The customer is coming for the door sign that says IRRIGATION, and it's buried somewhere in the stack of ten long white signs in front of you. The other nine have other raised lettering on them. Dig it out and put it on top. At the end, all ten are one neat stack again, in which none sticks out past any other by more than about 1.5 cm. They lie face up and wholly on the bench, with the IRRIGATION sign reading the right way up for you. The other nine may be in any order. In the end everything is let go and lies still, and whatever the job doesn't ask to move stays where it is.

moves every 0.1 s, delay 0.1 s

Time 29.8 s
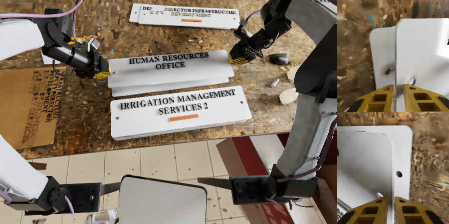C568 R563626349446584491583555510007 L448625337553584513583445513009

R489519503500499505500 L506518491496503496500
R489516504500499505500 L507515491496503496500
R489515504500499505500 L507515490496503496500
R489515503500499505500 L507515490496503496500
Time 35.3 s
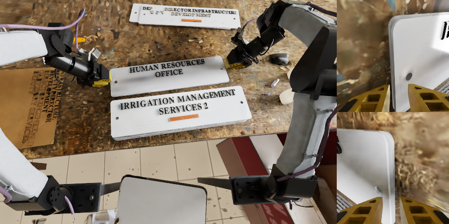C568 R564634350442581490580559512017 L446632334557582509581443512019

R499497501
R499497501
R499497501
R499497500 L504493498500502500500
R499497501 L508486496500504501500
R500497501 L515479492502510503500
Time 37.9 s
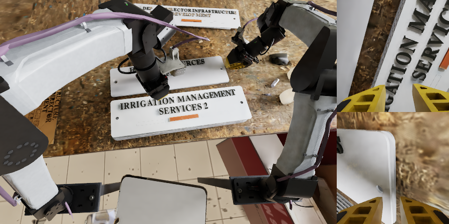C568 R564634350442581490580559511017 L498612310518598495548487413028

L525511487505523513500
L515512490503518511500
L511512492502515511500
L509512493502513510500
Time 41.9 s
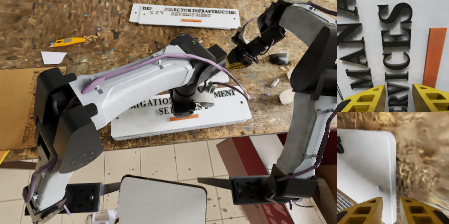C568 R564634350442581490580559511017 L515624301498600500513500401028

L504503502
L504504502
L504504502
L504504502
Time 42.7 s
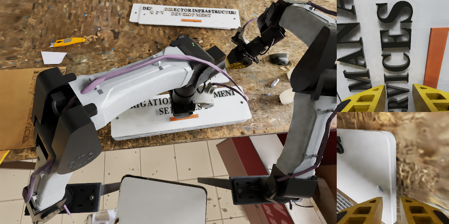C568 R564634350442581490580559511017 L514624301499600500513501401028

L502504501
L502504501
L502504501
L502503501
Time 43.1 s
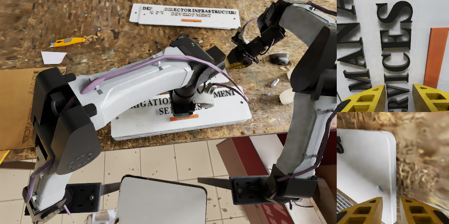C568 R564634350442581490580559511017 L514624301499600501513501401028

L502503501
L502504501
L502503501
L502503501
L502503501
L502502501499500500493
L502501501499500500493
L502501500499500500484
L502501500499500500487
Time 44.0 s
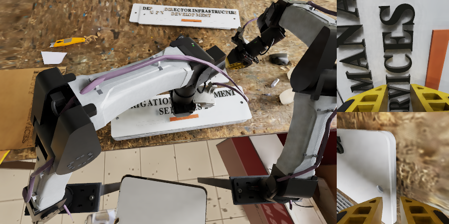C568 R564634350442581490580559511017 L515624301499600501513502401022

L501501499499500500488
L501501499499500500488
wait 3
L501499499
L502497500
L502493500
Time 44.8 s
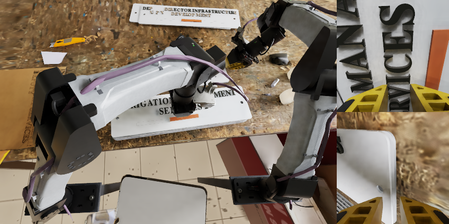C568 R564634350442581490580559511017 L515624301499600501513501401022

L501489500
L500489499
L499486498
L499483498
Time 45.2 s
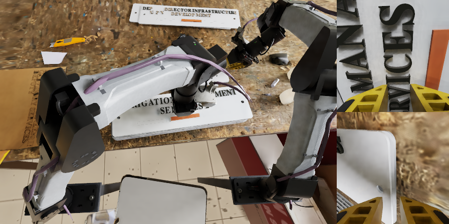C568 R564634350442581490580559511017 L516624302499600501513501401022

L498481498
L498478498
L496477497
L495480497
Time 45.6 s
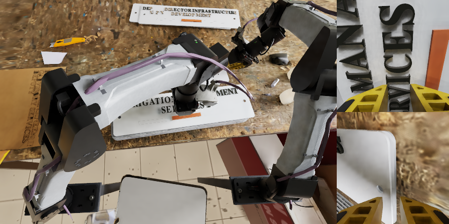C568 R564634350442581490580559511017 L517623302500600501513501401022

L494484497
L494486496
L495486497
L495486497
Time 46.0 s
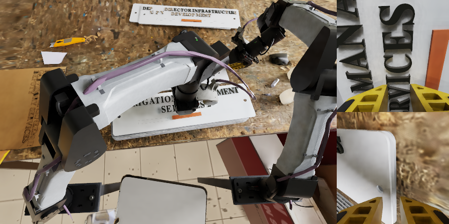C568 R564634350442581490580559511017 L517622302500600501513501401022

L495486497
L496486498
L498487499
L499488500
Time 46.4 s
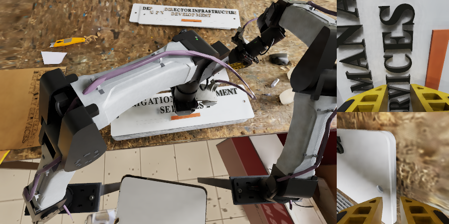C568 R564634350442581490580559511017 L516621301498600500513500401022

L500490501
L500491501
L500491501
L501492501
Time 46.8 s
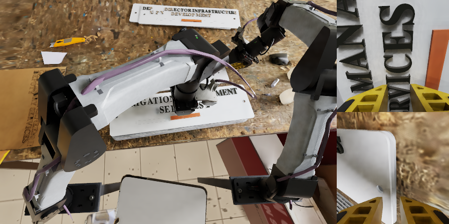C568 R564634350442581490580559511017 L515620301498600499513500401022

L501495501
hold
L500502501
L500503501
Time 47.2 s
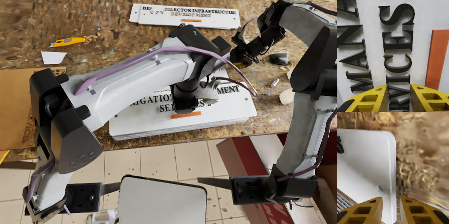C568 R564634350442581490580559511017 L515618301500600501513501401022

L500503501
L500503501
L500503501
L500503501
L500503501
L500503501
L500502501
L494502502500497501490
L488501503500494501490
L477501505500488501490
L467498506500484501490
L458494510501479499490
L456492513502476498490
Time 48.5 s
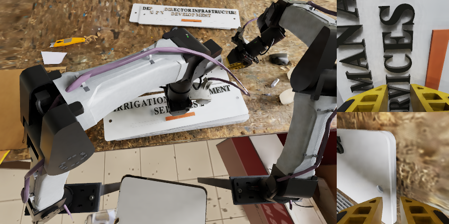C568 R564634350442581490580559511017 L509620301497600499522499403022

L466493511502480498490
L467496510502480498490
L465499509502479499490
L468500506501482500490
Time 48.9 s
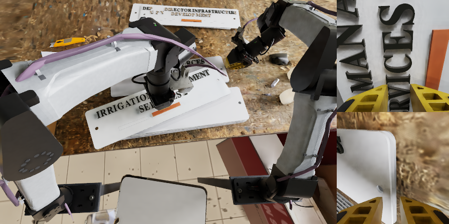C568 R564634350442581490580559511017 L496618305499600500542500409022

L464498508501480500490
L463498510501479499490
L466499507501482499490
L463499507500480499490
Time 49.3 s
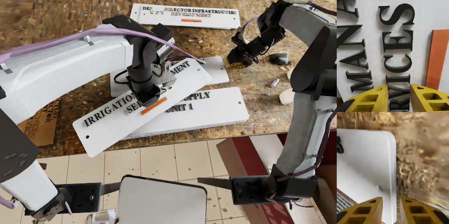C568 R564634350442581490580559511017 L485618308498600500559501419022

L463500507501480499490
L468500505500482500490
L465500505500481500490
L463500506500480500490
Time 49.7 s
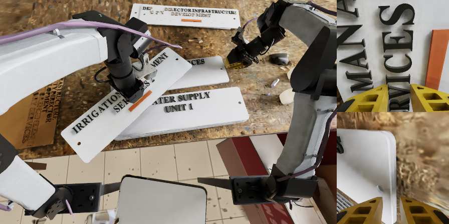C568 R564634350442581490580559511017 L473617311499600500574501432022

L466501503500482500490
L462500504500480500490
L462500505500479500490
L467501504500482500490
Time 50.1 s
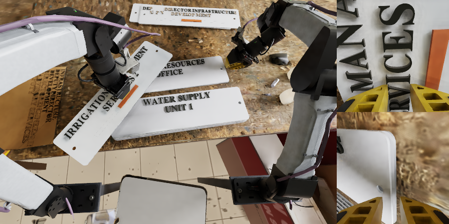C568 R564634350442581490580559511017 L462617313499600500585501448022

L464501505500481500490
L462502504500480500490
L467501502500483500490
L464501503500481500490
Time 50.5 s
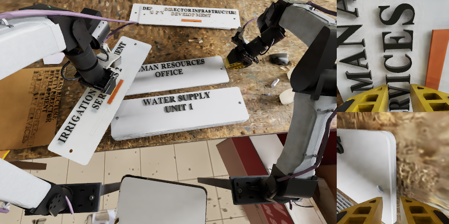C568 R564634350442581490580559511017 L450617316499600500594501465022

L463501504500480500490
L468501503499483500490
L464503503499481500490
L463505503499480500490
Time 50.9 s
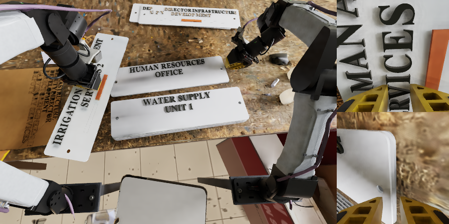C568 R564634350442581490580559511017 L438617318499600501599501484022

L468505503499483500490
L472514503499485500490
L480522502499489500490
L484527501498491500490
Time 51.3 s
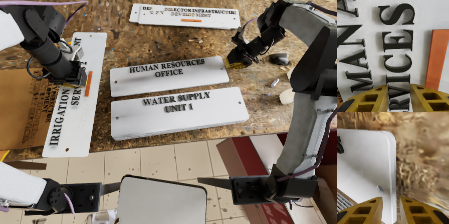C568 R564634350442581490580559511017 L428617320499600502600501501022

L487529499497492500490
L490524499497493500490
L494523499497496500490
L497522498497497499490
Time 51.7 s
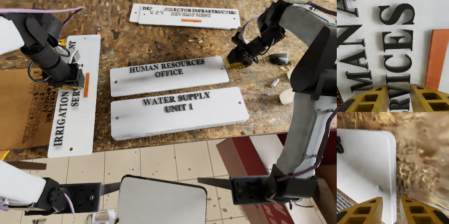C568 R564634350442581490580559511017 L424622321499600502600501508022

L498523497497498499490
L498524495496498500490
L498523495496498500490
L498523496496498500490
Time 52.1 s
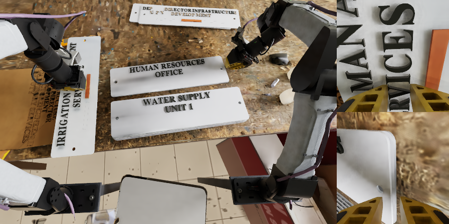C568 R564634350442581490580559511017 L424625321499600503600501508022

L499522496496499500490
L499519496496499500490
L499516495496499499490
L499514494496499499490
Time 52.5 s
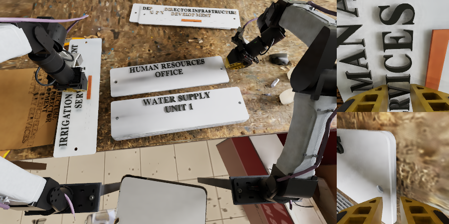C568 R564634350442581490580559511017 L424627322499600503600501509022

L499513494496499500490
L498513493496499500490
L498513493496499500490
L499512493496499500490
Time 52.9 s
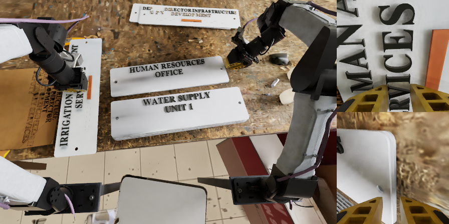C568 R564634350442581490580559511017 L424628321499600502600501509022

L499507496
L499503499
hold
hold
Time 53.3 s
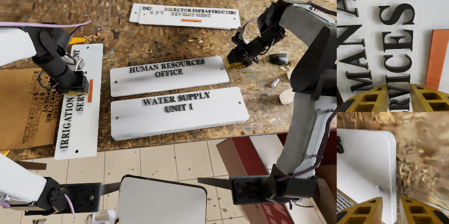C568 R564634350442581490580559511017 L424631320499600499600501509022

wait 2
L500503500
L500506500
L500510500
L500512499
L500512499
L500510500
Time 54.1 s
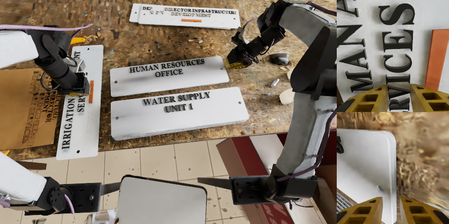C568 R564634350442581490580559511017 L424633320499600499600501509022

L500507501
L500506502
L502504500500500500514
L503502499500500500506
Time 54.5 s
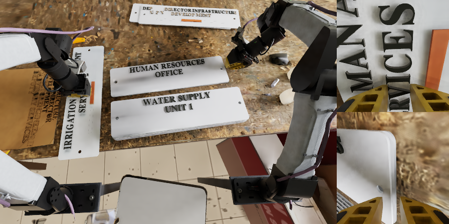C568 R564634350442581490580559511017 L424635320498600500600502509023

L503501499
L504501499
L503499498
L503496498
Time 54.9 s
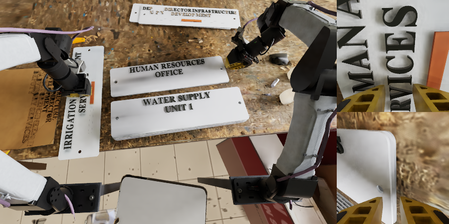C568 R564634350442581490580559511017 L423635321498600500599502510028

L503492498
L503488498
L503485498
L503485500
L503484501
L503482500
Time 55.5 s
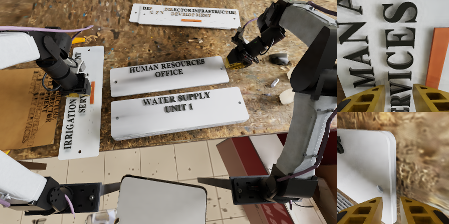C568 R564634350442581490580559511017 L423634320498600499599502510028

L503480501
L503479501
L503481501
L503485500
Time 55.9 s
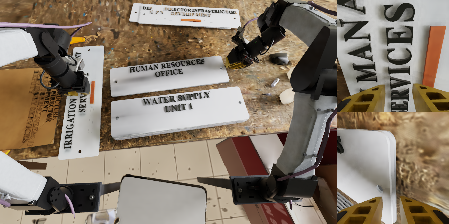C568 R564634350442581490580559511017 L423632320498600498599502510028

L503488500
L503489500
L503489500
L503489501
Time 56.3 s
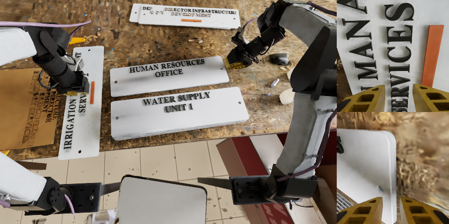C568 R564634350442581490580559511017 L423631320498600498599502510028

L503490501
L502493501
L501497500
hold
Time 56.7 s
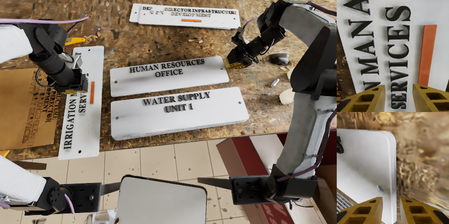C568 R564634350442581490580559511017 L423628320498600500599502510028

hold
hold
hold
L505498504501500495500
L510495506501499491500
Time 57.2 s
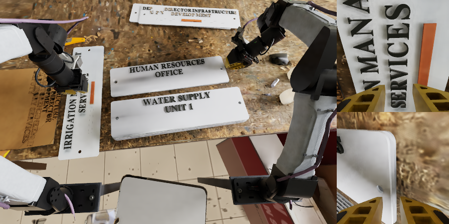C568 R564634350442581490580559511017 L424628320499600500599501510028

R499500501 L518495511502499485500
L524497513502499480500
L528502514501498477495
L528507515501498475495
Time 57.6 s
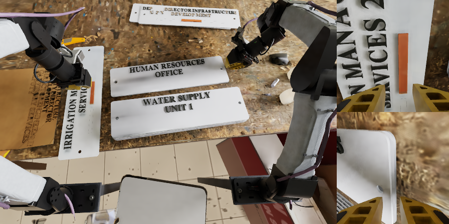C568 R564634350442581490580559511017 L429625324512599504599487510027

R499500501 L529513515500498474495
L529515516501498474500
L521512514501498480500
R499500501 L519510515502498482500
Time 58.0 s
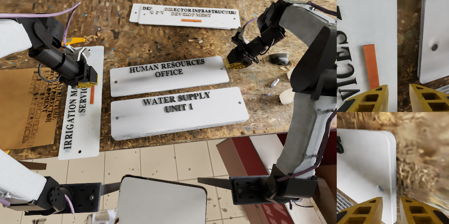C568 R564634350442581490580559511017 L437626327534594505593466511022

L517510514502498483500
L516512515502498484500
L512512512501498487500
R499500502 L510513510501498490500
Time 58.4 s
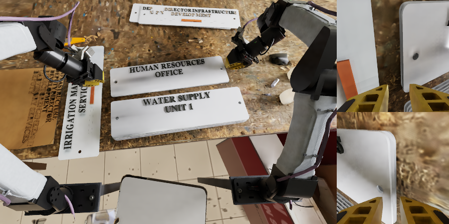C568 R564634350442581490580559511017 L441627330547588507587452511022

L508513509501498492500
L507514508500498493500
L507517506499499493500
R499502499 L508518504498499493500
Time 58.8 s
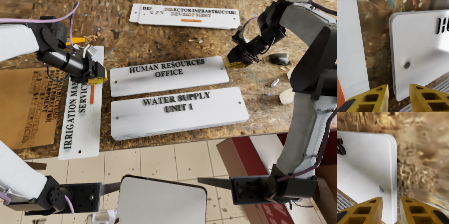C568 R564633351442581491580559511017 L444628332552585510584447511022

R499502499 L507516504499499494500
R499502499 L505514502499499496500
R499502499 L503513501499499497500
R499502499 L502513499498500497500
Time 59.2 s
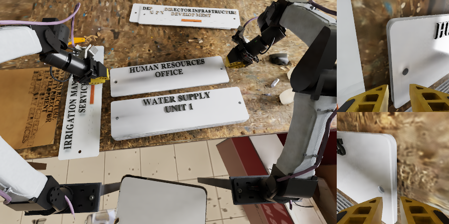C568 R564633351442581491580559511017 L445629334555583511582444512022

R499502499 L501513498497500497500
R499502499 L501514497497500497500
R499502499 L501512497
R499502499 L501508498
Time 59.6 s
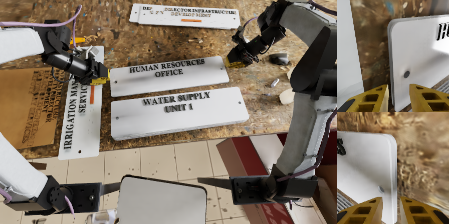C568 R564633351442581491580559511017 L445631334556582510581443513022

L500503499
hold
hold
hold
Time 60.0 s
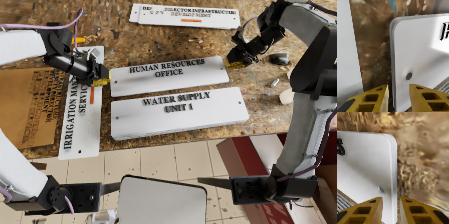C568 R563633351442581490580559511017 L446632334557581509580442513021

hold
R497505499 L501505499
R495509498 L502509500
R495512498 L502512500
R497511499 L502513501
R499508502 L502510501
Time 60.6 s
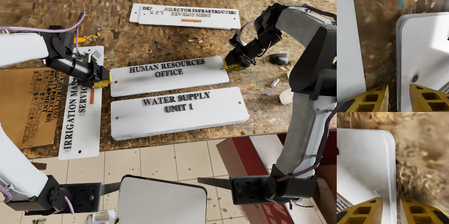C568 R562636350441580489580560510017 L446634333558581509580442513021

R501511502 L501511501
R503510501501499497500 L500511499
R504510501501499497500 L499511498
R499508500501499497491 L504509498498500503488
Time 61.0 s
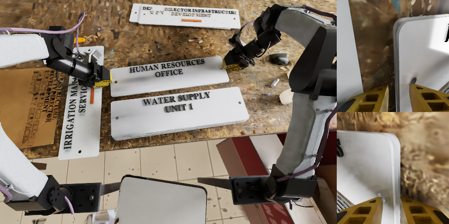C568 R561636350439579490578561510017 L446634334559580510579440512021

R495506499501499496491 L508507498498500503488
R493505499501499497495 L508504499498500503494
R491504498501499497500 L508504500498500504500
R491504498501499497500 L508504500499500504500
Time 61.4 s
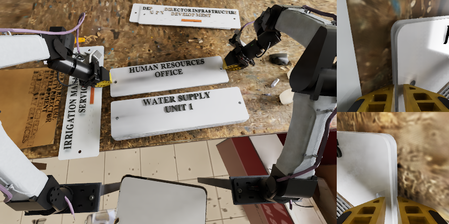C568 R561636350440579491579561510011 L447635334560579511578439513009

R490504498500499497500 L508503500499501504500
R490503498500498497500 L507502499499501504500
R491502498500498497500 L507501499499501504500
R491497498500498497500 L507496499499501504500
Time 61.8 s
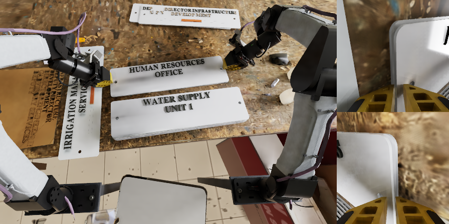C568 R561636350440579492579561510008 L447635334560580511578439513009

R491492498500498497500 L506491499499501504500
R491485498500498497500 L507484499499501504500
R491478498500497497500 L507477499499501503500
R491478498500498498500 L507477499
R491480497 L507478500
